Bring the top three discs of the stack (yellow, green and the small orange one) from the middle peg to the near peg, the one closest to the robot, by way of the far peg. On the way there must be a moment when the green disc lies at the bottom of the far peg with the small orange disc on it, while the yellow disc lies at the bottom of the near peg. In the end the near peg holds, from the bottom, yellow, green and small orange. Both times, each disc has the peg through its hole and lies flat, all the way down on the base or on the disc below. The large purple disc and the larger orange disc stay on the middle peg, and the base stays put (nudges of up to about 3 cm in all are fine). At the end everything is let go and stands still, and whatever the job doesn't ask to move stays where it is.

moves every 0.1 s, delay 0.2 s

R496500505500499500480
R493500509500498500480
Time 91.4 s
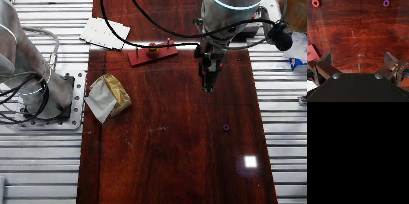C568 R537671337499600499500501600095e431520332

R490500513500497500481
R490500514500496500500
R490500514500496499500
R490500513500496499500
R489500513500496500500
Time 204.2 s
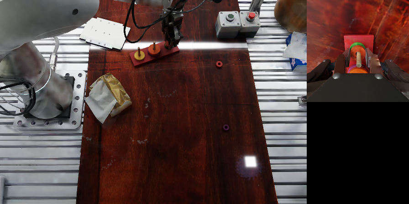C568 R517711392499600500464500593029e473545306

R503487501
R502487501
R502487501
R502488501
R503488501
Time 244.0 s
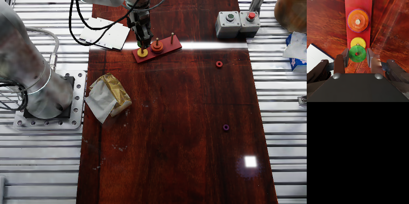C568 R492700384502600500461500592035e447531302

R493508496
R493507497e505503498
R493506497
R494507498e506504496
R495507498
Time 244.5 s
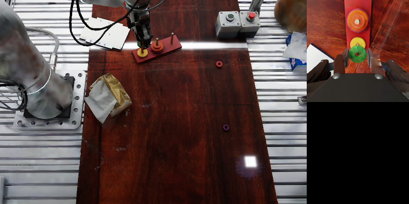C568 R492700384502600500461500592035e447532301

R499504501
R500503500
R500503500
R500504501
R500505501
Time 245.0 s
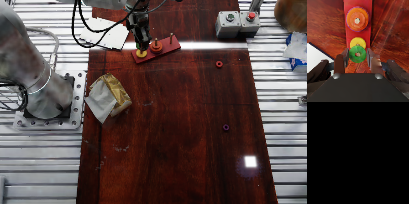C568 R491702383501600500461500592035e449533301

R500500500
R500500500
hold
hold
hold
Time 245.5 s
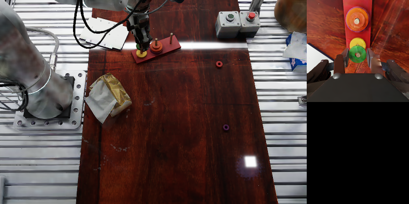C568 R491703383500600500461500592035e450533301

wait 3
R499504499
R498507499
R496509496
R496509496
R496508497
R497508498
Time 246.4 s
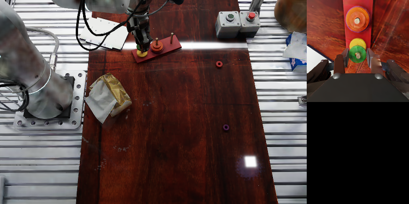C568 R492704383501600500461500592035e452534301

R497507498
R497507498
R498506498e506506495
R498506498e506506494
R497505498
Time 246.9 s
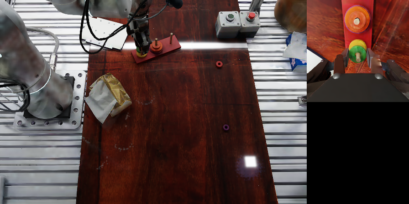C568 R491708383501600500461500592035e455535302

R498504498
R499504499
R498503499
R499503499
R499503499e504505494
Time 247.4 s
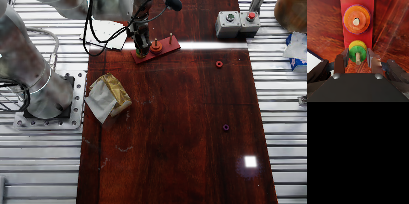C568 R491709383501600500461500592035e457537301

R499503500e505506493
R499503500
R500502501
R500503500
R500503500
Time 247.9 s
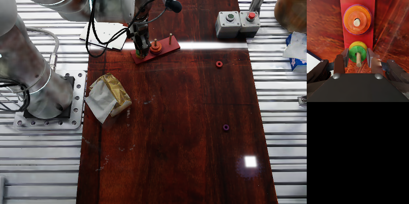C568 R491711383501600500461500592035e459539299

R500503500
R500503500e505506494
R500502500500500500514e504505494
R499501500500500500514
R500500500500500500514
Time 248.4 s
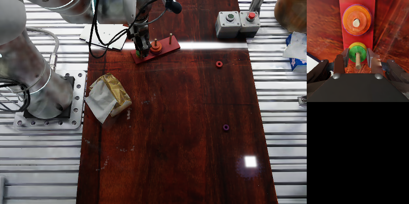C568 R491712383501600500461500592035e460540299

R500500500500500500508
hold
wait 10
R500491500
R500483500
R504482503
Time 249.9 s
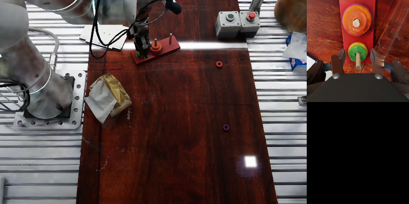C568 R491712382500600500461500592049e460540298

R506486505
R510492506
R514496507
R515498508
R514500508
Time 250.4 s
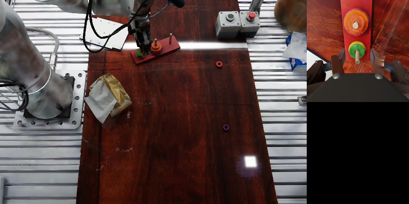C568 R493706383501600500462501592049e456538297

R510500506e510507497
R509500505
R509500506
R510500506500499500500
R509500505
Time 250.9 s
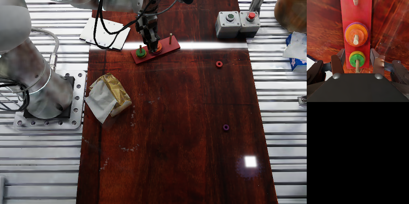C568 R498706386501600500461501592049e460541297

R508500505
R507500504
R506501503
R505501502
R504502501
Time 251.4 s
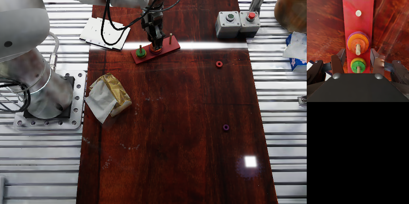C568 R502706388501600500460501592049e463542297

R503504501
R502505500
R502504500
R502503501
R501503501e505505496
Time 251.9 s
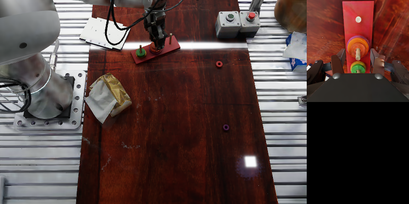C568 R504707388501600499460501592049e465543298

R500504500e504505496
R499504500
R500503500
R500504500
R500504500
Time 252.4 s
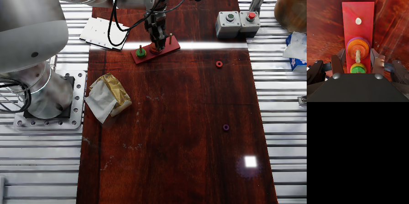C568 R504708389501600499460501592049e467545297

R499504499
R499503499
R499504500
R499504500
R499502500
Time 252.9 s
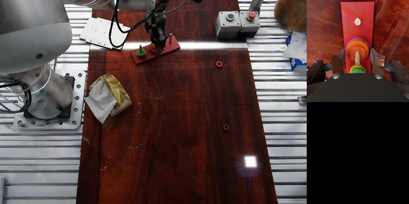C568 R504710389501600499461501592049e468546297

R500500500
R500500500500499501460
R500500500500499501460
R500499501501500500460
R500499501501500500470
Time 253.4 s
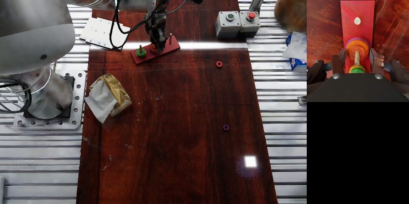C568 R504710388500600499460501592038e469546297

R499500500500500500470
R499500500500500500470
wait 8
R501496501
R502492502
R503489503
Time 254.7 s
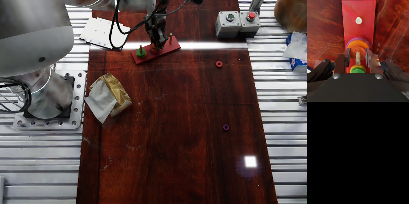C568 R504710388500600500460500592029e468546297

R503487503
R502487502
R503487502
R502487502
R502487502
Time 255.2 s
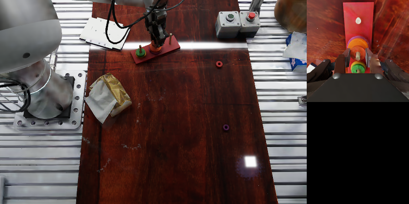C568 R504705389500600500460500592029e465544296

R502488502
R502488501
R502487501
R502487501
R502487502
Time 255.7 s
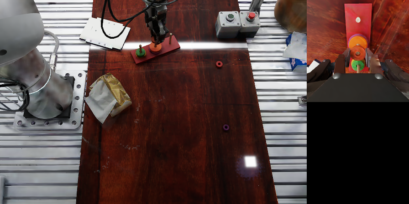C568 R504700389500600500460500592029e461542295

R500488501
R495492498
R490497496
R485500494
R485501494
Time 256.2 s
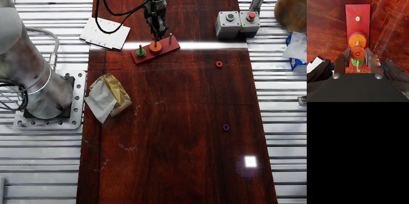C568 R503696388500600500460500592029e457540294

R487501494
R491500496
R492500496
R492500497
R491500496
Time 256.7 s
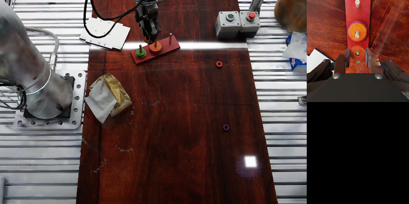C568 R497696386500600500460500592029e452538293

R492500496
R493500497
R494500497
R494500498
R495500498
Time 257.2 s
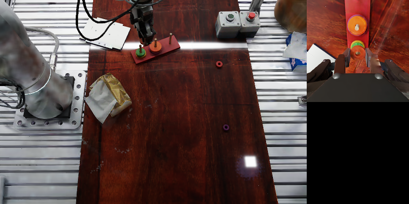C568 R494696384500600500460500592029e449537292

R495500498
R496500498
R496500499
R497500499
R498501500
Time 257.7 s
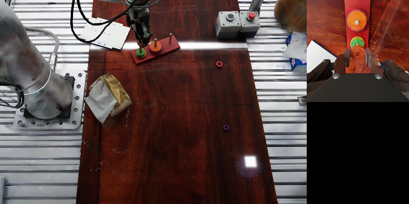C568 R492696383500600500460500592029e447536292

R499502500
R499503500
R499503499
R499503499
R499503499
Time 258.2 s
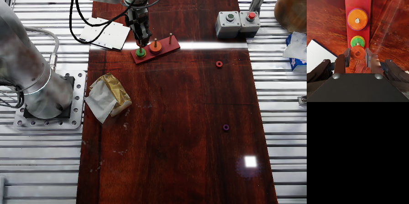C568 R491697383500600500460500592029e446536292

R499504499
R499504499
R499504499
R498503500e505504496
R498503500e505505495
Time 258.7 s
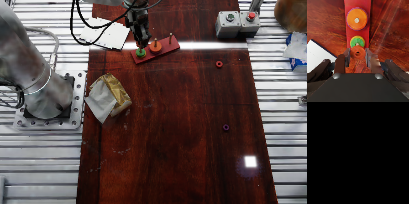C568 R491698382501600500460500592029e447536292

R498502500
hold
hold
hold
hold
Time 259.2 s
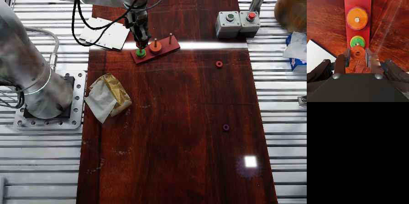C568 R490699383501600500460500592029e448537291

R499501500
R498501499
R497501499
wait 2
R501500501
hold
R501501500
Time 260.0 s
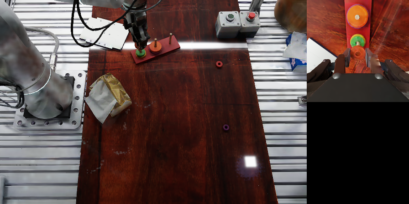C568 R489699382500600500460500592029e448537291

hold
R500501500e504504496
R500501501e505505495
R499502501
R500500500
R500500500
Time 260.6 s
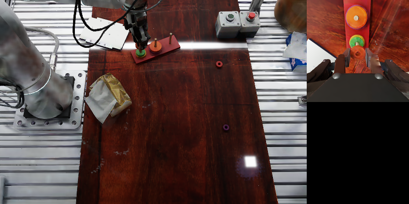C568 R490700382501600500460500592029e449538290

R500499501
R500498501
hold
hold
hold
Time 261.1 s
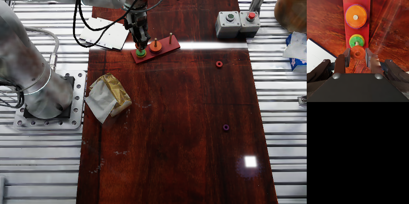C568 R490699382500600500460500592029e449538290

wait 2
R500501501
R500503500
R501504500
R501505500
R500505501
R499505501e507504499
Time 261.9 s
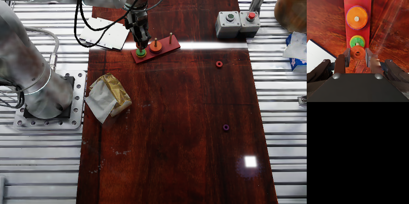C568 R490700383501600500460500591030e450539290

R498504501
R498508503e511506500
R496508501
R497505500
R497505500
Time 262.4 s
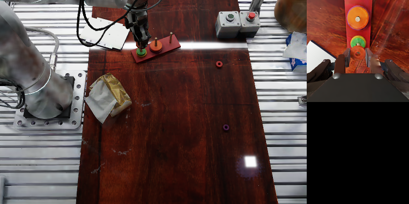C568 R490701384501600500460500592030e452539290

R497505500
R497505498
R498505497
R499505497
R500505498
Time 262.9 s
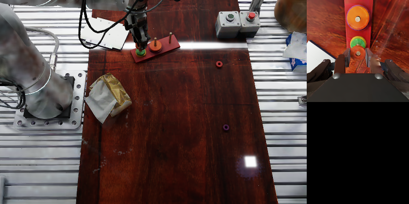C568 R490702384501600500460500592030e453540290

R501505500e507507496
R501504501e508507495
R500503501
R500503500
R500504500
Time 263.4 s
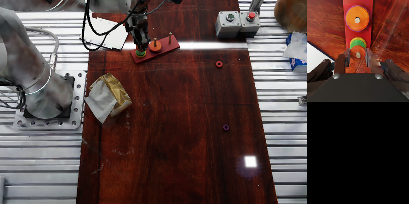C568 R490704383500600500460500592030e455542289

R499504500
R500500500
R500500500
hold
hold
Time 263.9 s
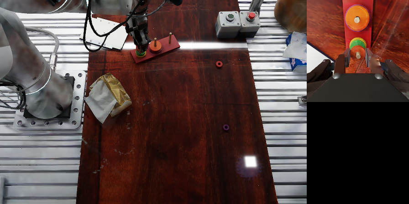C568 R490705383500600500460500592030e456543289

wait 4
R500502499
R499504499
R498505498
R497505498
R497504498
R496504498
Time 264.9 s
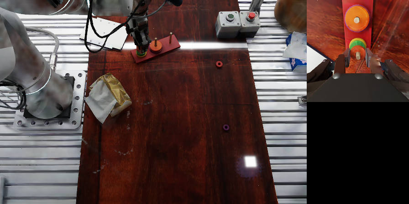C568 R490706383501600500460500592030e457543289

R497504498
R497503498e503506494
R498503499e503506494
R498503501
R499503500
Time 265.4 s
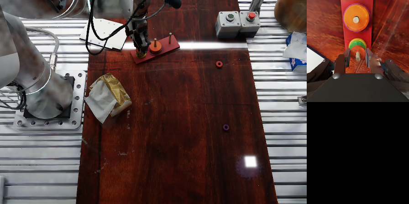C568 R490707382501600500460500592030e458544289

R499503500
R499503499
R499503500
R499503500
R499503500e505507494
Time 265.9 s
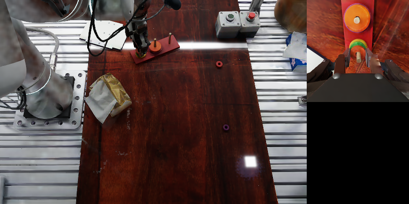C568 R490709382501600500460500592030e459545288

R500503500e505508493
R499502500
R500501500500500500515
R500500499500500500515
R500500499500500500515
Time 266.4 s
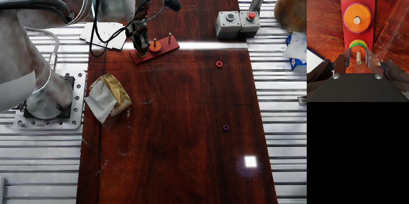C568 R490710383500600500460500592030e461547287

R499500500500500500507
R499500500
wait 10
R500486500
R500472500
R504461503
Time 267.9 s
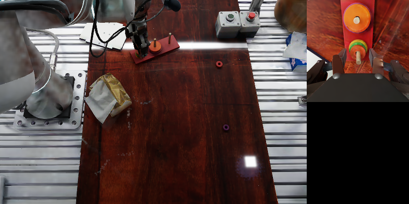C568 R489709382500600500460500592044e459547286

R505458506
R506454506501500498525
R506451507501499498525
R508446508501499497540
R508443509502500497528e463493492
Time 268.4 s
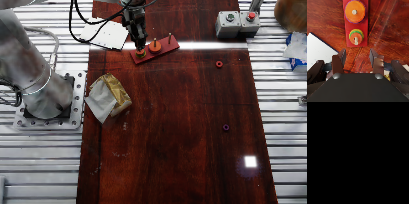C568 R488693380498600499460500592054e446541283

R508461509502500497520e475494496
R509481507501500497509
R502496502
hold
hold
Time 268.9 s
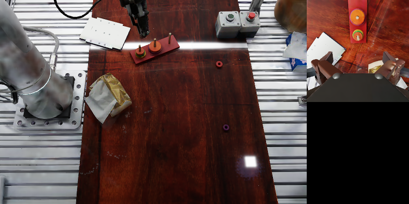C568 R490677382500600500460500592089e435539280

hold
hold
hold
hold
hold
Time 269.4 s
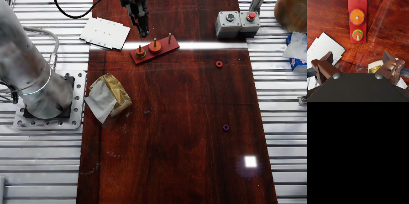C568 R490677382500600500460500592089e435539280

hold
hold
hold
hold
hold
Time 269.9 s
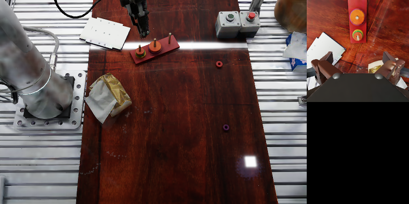C568 R490677382500600500460500592089e435539280

hold
hold
hold
hold
hold
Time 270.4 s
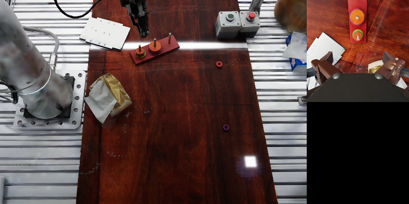C568 R490677382500600500460500592089e435539280

done
